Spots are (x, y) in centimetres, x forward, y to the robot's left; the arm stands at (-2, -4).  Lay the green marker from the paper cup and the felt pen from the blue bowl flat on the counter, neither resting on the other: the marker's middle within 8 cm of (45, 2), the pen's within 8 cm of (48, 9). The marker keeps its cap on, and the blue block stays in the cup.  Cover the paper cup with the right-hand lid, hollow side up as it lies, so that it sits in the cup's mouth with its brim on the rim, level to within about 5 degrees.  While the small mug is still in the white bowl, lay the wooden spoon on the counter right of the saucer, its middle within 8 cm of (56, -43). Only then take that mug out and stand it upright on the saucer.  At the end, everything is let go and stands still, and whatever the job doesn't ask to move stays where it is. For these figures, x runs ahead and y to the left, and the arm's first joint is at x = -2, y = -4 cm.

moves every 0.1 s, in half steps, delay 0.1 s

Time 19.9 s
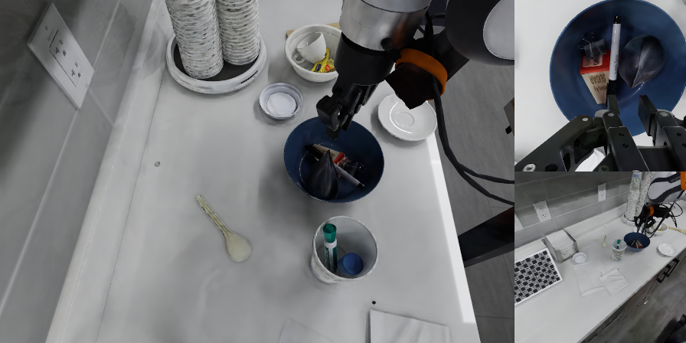C563 R536611325497599486429488431026e648501315

R542500448501502472500
R530502465503502479500
R514504482502502487500
R503504494502502493500
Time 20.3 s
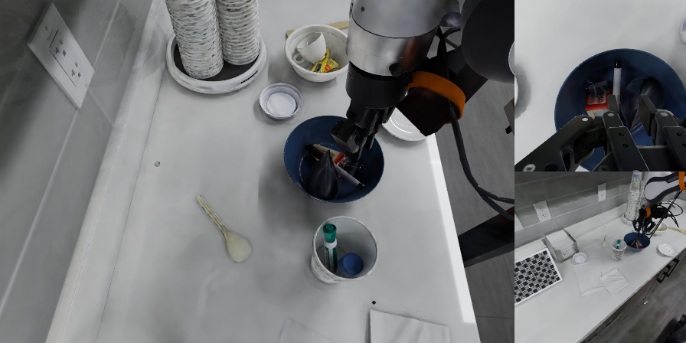C563 R543611317510599486428497431026e648501313

R497504500
R496502501
R496502501
R496502501
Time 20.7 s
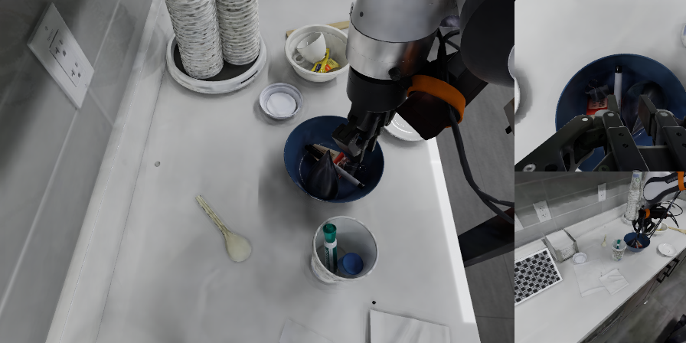C563 R543611316511598486427498431026e647501313

R496502501
hold
hold
hold
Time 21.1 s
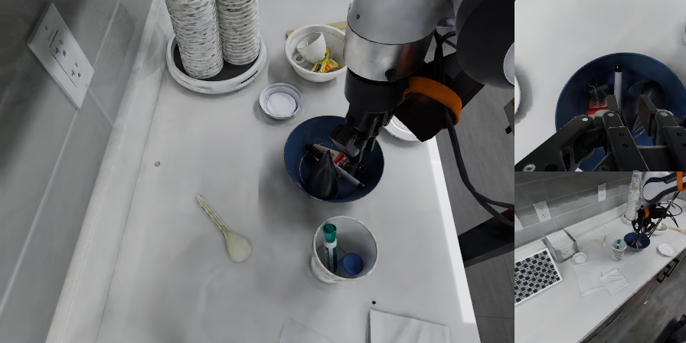C563 R543611316512598487427499432026e647502312

hold
hold
hold
hold
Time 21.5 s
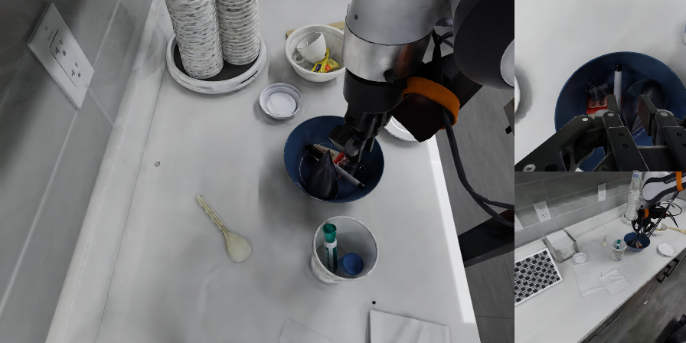C563 R543611316512598487427500432026e646502313

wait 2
R503514497
R506528495
R509552492
R510574491
R509584489
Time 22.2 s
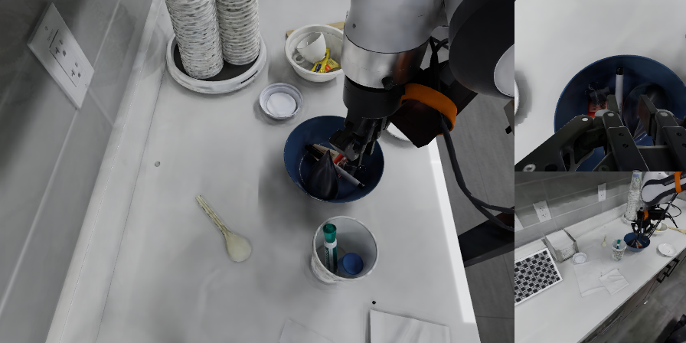C563 R544614316513598487427501431026e645503312

R508584488501500504500
R506570489
R505558490
R503542492497500506500
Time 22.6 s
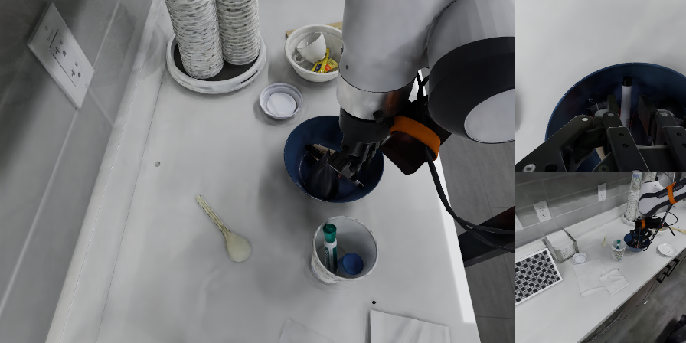C563 R545626315515598489428503431026e642505311

R502534493495502507500
R499522493495500507500
R499516496495500507500
R499510496495500507500
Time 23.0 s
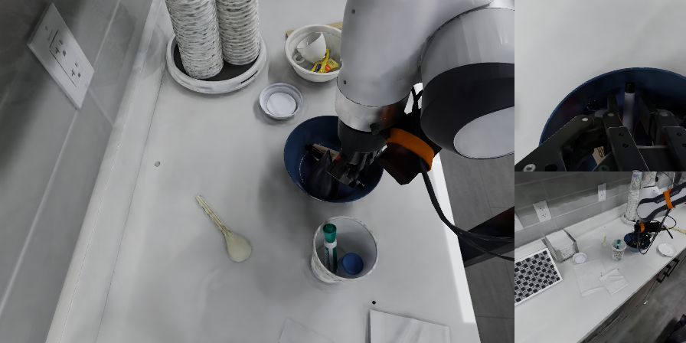C563 R545630314515598489427503431026e641506311

R499508496495500507500
R499508496495500507500
R500508497495500507500
R503506497496500504474
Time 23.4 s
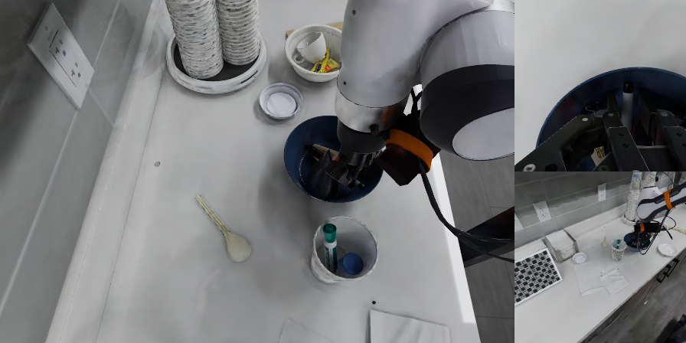C563 R545631314513598488427501432026e640506310

R504502499497500503474
R503496500499500501477
R503494500500500500487
R503494500500500500491
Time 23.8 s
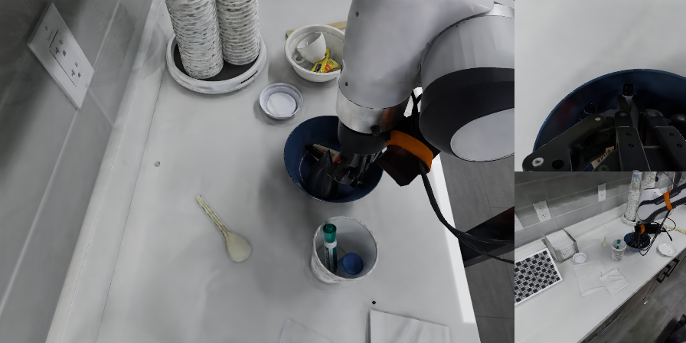C563 R545632314512598487427500431009e641506311

R503494500500500500491
R503494500500500500491
R503496500
hold
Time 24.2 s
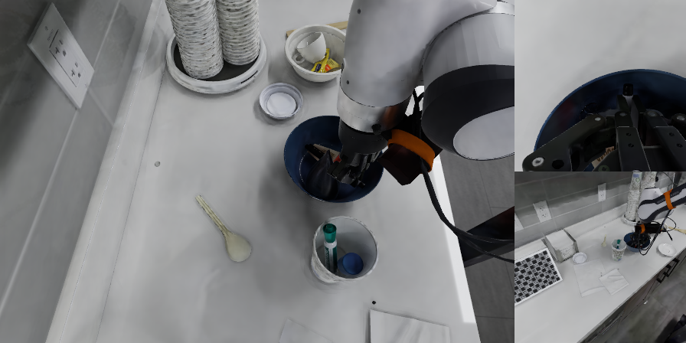C563 R545631313512598487427500431009e641506311

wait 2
R503486503
R504470504
R507446507
R514430509
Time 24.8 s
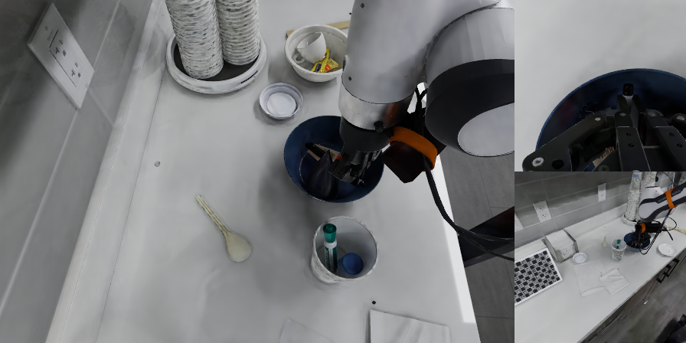C563 R545629314511598487427499432009e642505311

R517414509
R517408509
R514420506
R511434506504500496491
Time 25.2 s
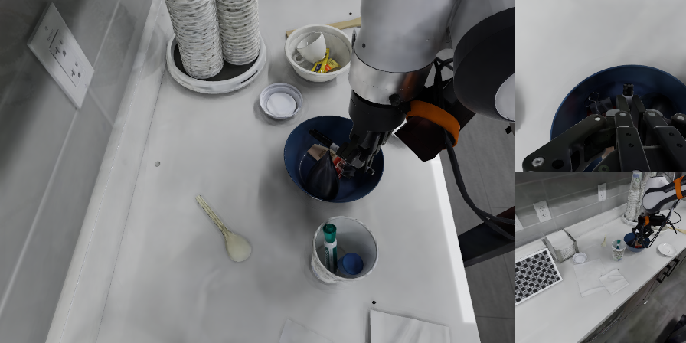C563 R546618314510598485428497431009e647501313

R507462505506502495491
R504482504506502495491
R503496506506502495491
R503500506506502495491
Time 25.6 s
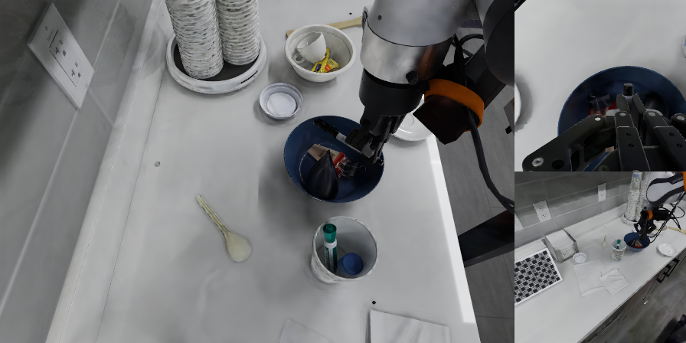C563 R547611314509598485428496430009e651499314

R503500506506502495491
R503500506506502495491
R500500503506502495491
R496498501504502496491
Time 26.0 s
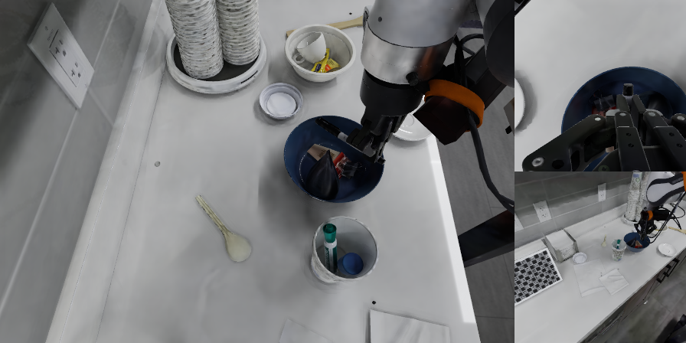C563 R548611315511598486428498431009e651499314

R493498501
R492502500
R493504501
R494506503
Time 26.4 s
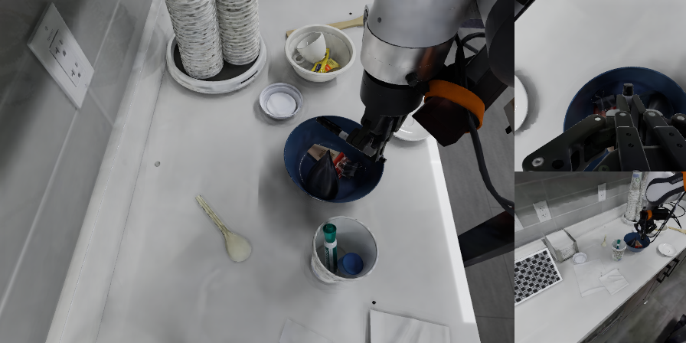C563 R547610315512598487427500431009e651499313

R496504501
hold
hold
hold
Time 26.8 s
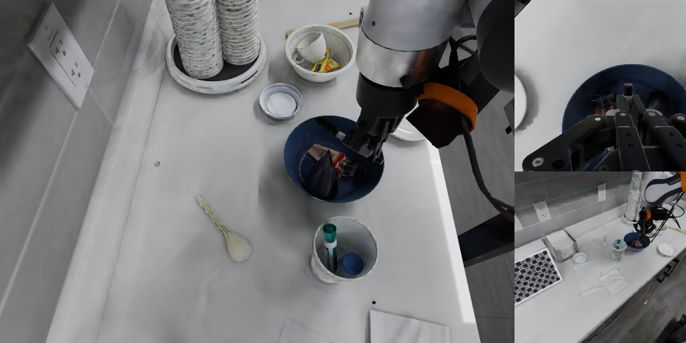C563 R547611315512598488427500431009e650500313

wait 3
R512498484
R523500469501500504491
R546500437505498506491
R565498411507498510491
R588496383509498513491
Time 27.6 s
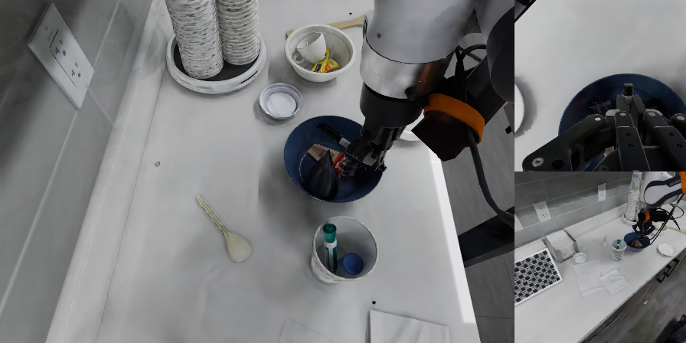C563 R548612310513599489428502431009e651499312

R605494365509498516491
R615496359509496519491
R619500357509496519491
R599544395508498517491
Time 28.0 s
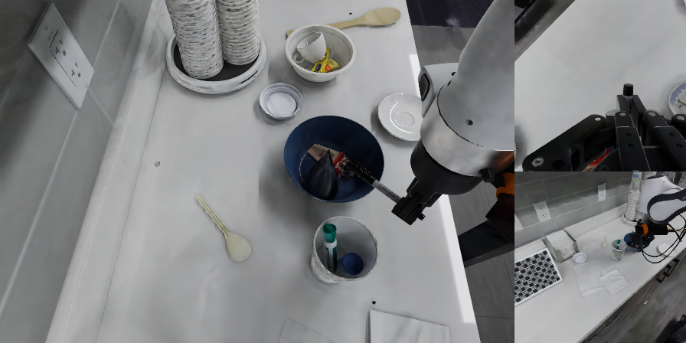C563 R562612287507600497430503429009e661494309

R574586430506498516491
R545612473504498513491
R524620497501500510491
R510604505501500507491
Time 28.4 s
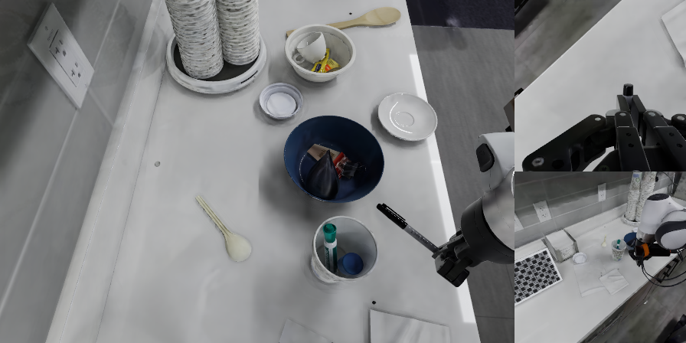C563 R571625278502600500430502428009e664493307

R503586503
R497562500
R497546497
R499528496496500504491
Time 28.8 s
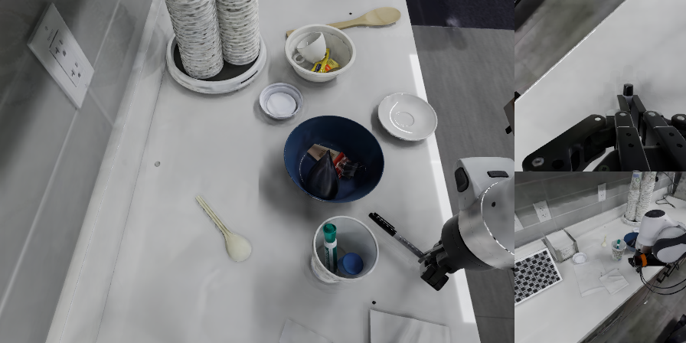C563 R572635279502600502431503428009e659496304

R500514494496502504491
R500506494496502504491
R500502494494502505491
R500502494494502505518
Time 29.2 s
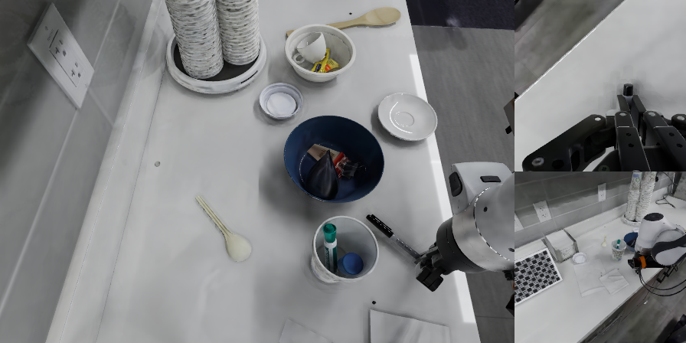C563 R571638279502600502431503428009e657497303

R500502494496502504518
R504502496496500501518
R506502497496500501509
R504500499
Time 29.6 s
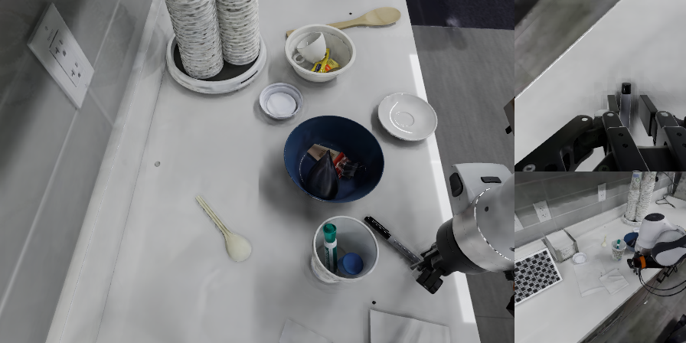C563 R571638278500600501430501429027e657497303

R504498502
R503496503
R501496501
R501494501
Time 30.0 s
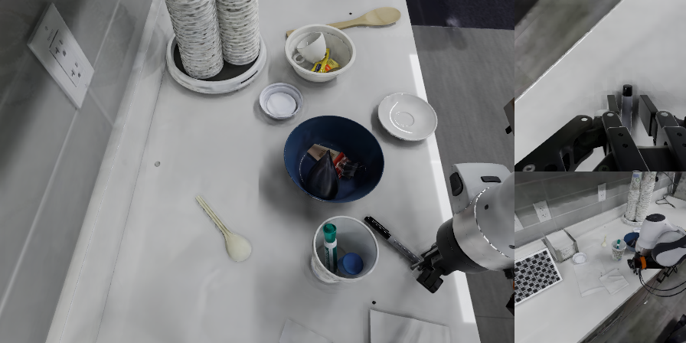C563 R571639278500600500430500429027e657497304

R503494500
R503496500
hold
hold
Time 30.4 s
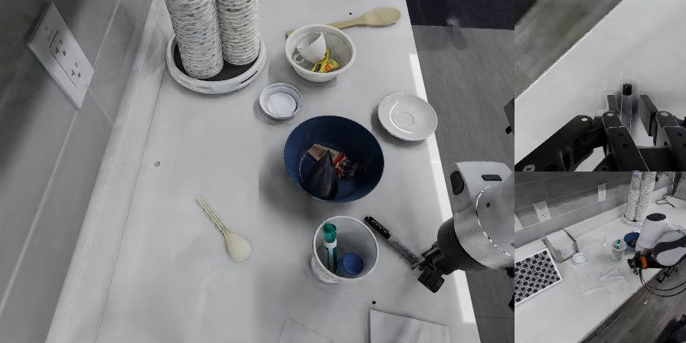C563 R571638278500600499430499428027e658496304

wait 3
R499484499
R499466499
R492432500501502501500
R489402502
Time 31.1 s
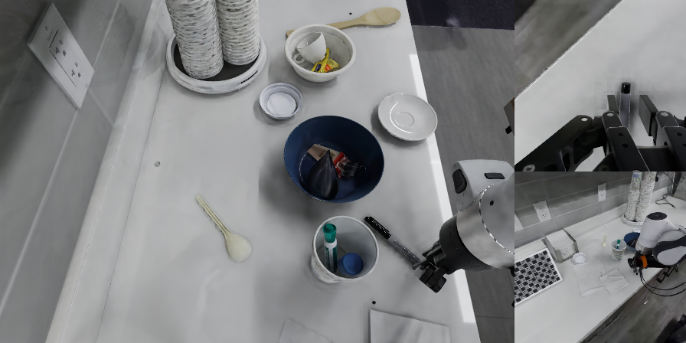C563 R571636278499600499430498428027e659495305

R471370504505504506500
R457348509507504510500
R433346515509508516500
R414354518509510519500
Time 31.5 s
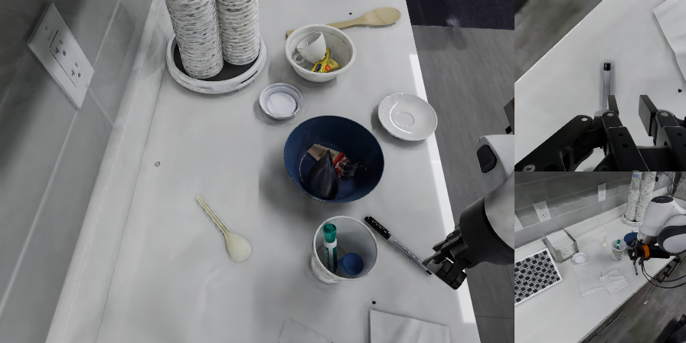C563 R567618277495600498431495428027e667492309

R384392521510512520500
R360428524512514522500
R356470522512514519500
R357500518512512516500
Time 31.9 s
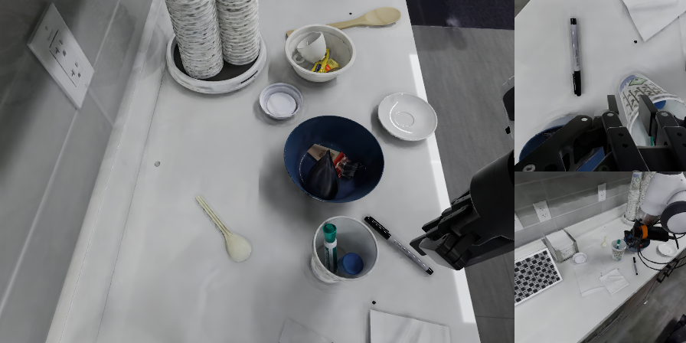C563 R553599279482598499429487431027e670491311

R378516511511510515500
R395522506509508510500
R426518505508508509500
R449512503507506505500
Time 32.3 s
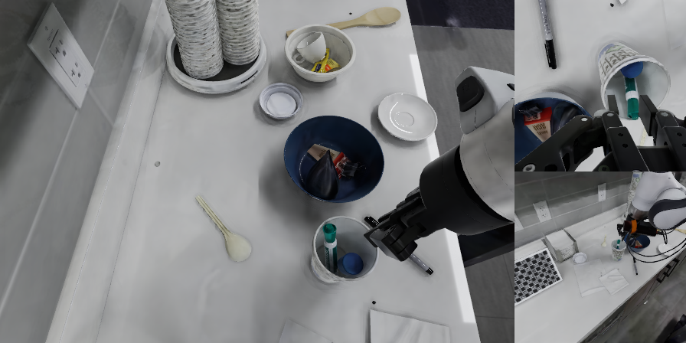C563 R539599280477597502428484432027e663493308

R463508504507506505500
R471506504506504503500
R474506504506504503500
R474506504506504503500
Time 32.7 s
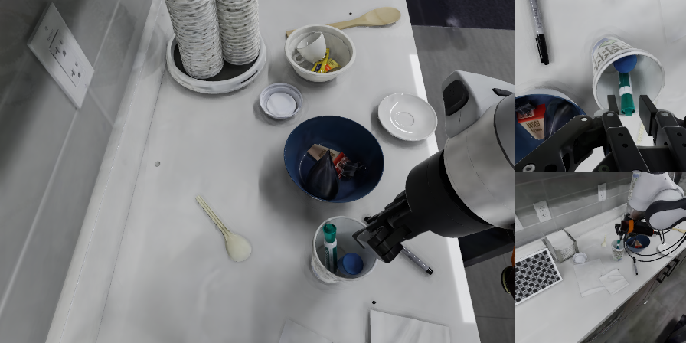C563 R536599280476597503428484433027e660495307

R479508503504504502500
R484508501
R490506498
R496502498
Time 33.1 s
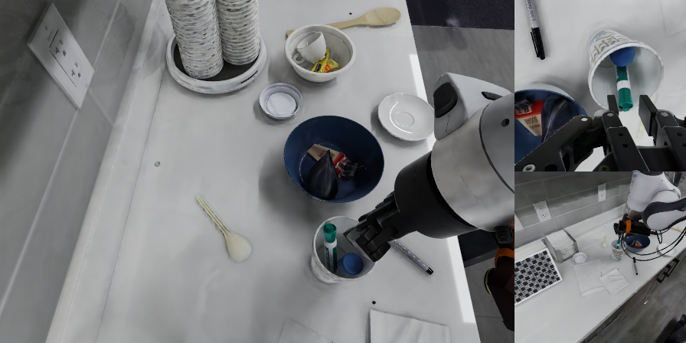C563 R533600281475597505427484434027e658496306

hold
R504496499
R506496497
R506496497
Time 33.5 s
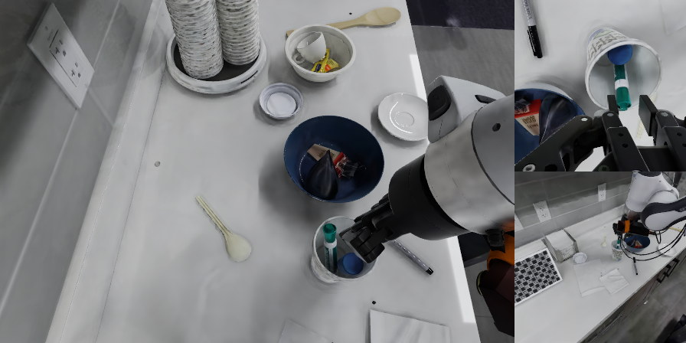C563 R533601281475597505427484434027e657496306

R506498500
R506498500
R504498502
R506498500
R506498500
R501514499
R497530494500502500500
R492552494
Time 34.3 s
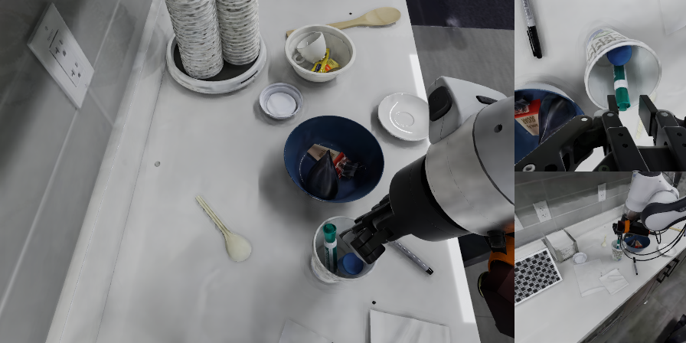C563 R533601281475597505427484434027e657496305

R483572493
R479578497
R477576499
R480562502
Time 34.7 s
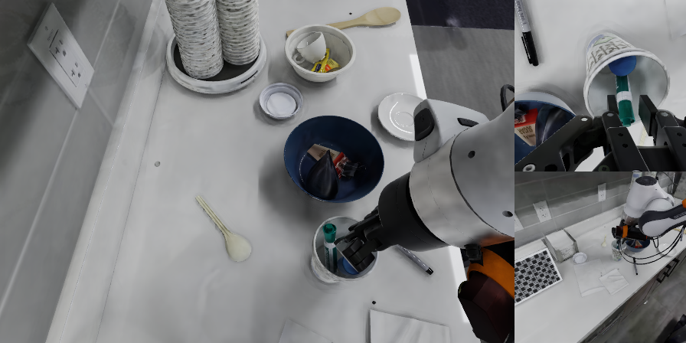C563 R532608280475597506426485434027e654498304

R480550502
R483532502
R486520502
R487512501
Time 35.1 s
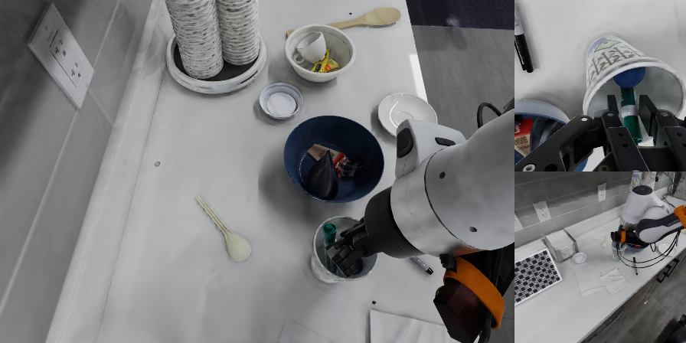C563 R531615280475597506426485434027e651500302

R487508501
R487508501
R487508501
R489508499499502501473
R490508498497502500473
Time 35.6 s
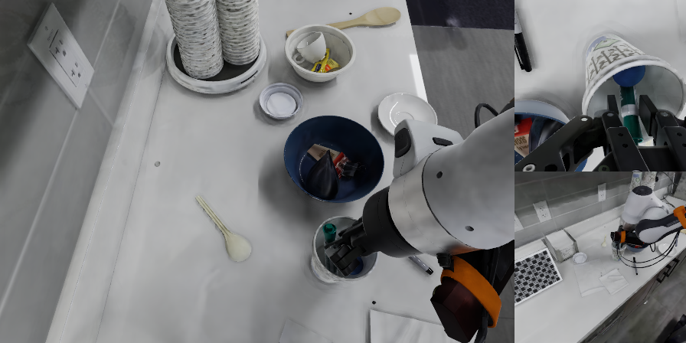C563 R530615281474596506426485434024e650501302

R494506497499502499476
R497504497499500499483
R502504496499500499483
R503504497499500499483
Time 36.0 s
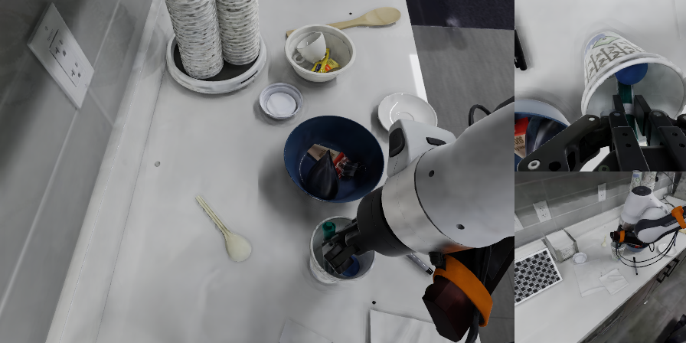C563 R529615280474596506426484435017e649501302

R504504499
R504504499
R504504499
R504504499
R501490504
R498474513
R495450521
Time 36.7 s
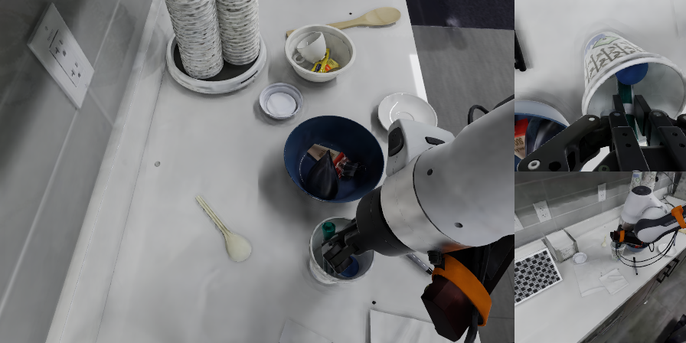C563 R529615280474596505425484436017e649501302

R491426529
R493396528
R497376527
R506364519
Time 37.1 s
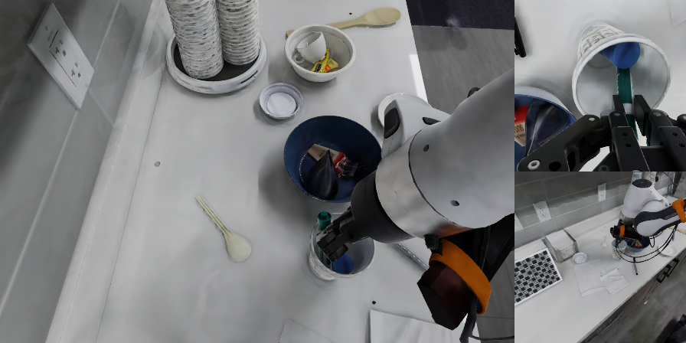C563 R526607283474597505425484436017e651500304

R512360513
R514382509
R514404509
R514440509
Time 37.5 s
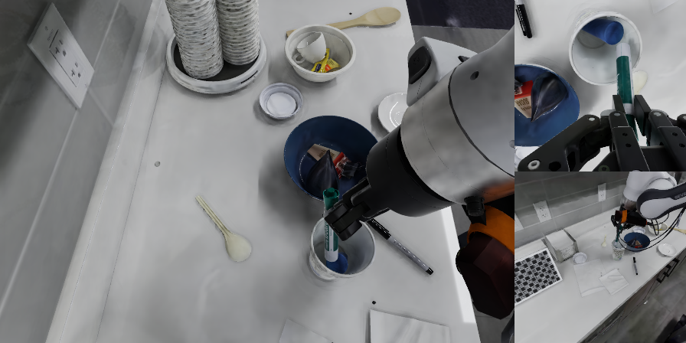C563 R526592284474596505425483436017e655497306

R512464511
R511478509
R509482510
R509480510
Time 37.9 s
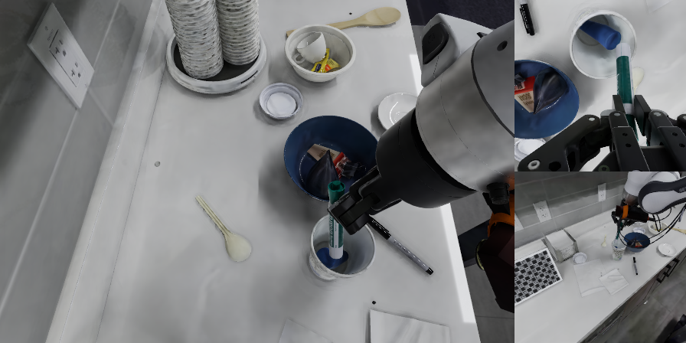C563 R526588284474597505425483436017e657496307

R508480509
R507484507
R505488506
R504496504
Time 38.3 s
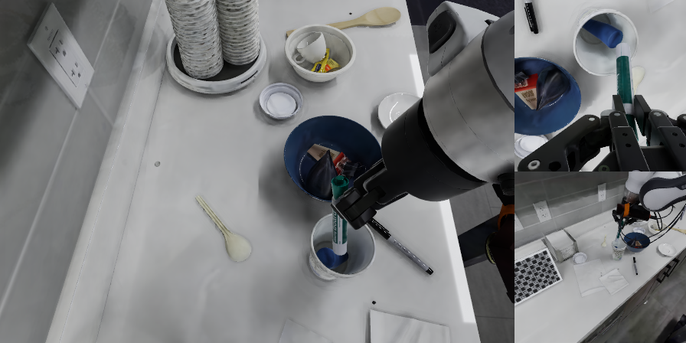C563 R527586284475597505426484435017e657496307

R503502503
R501506501
R501506501
R501506501
R501506501
